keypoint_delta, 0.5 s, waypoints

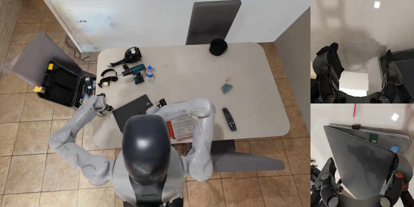R -40 1166 348, -12 89 44, 46 44 -77, 101. L -401 1224 354, -2 100 5, 97 1 22, 78. Camera 1241, -1 95 32, 100 1 0

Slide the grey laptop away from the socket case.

R493496531481494493504496522 L501503460497500500504501507
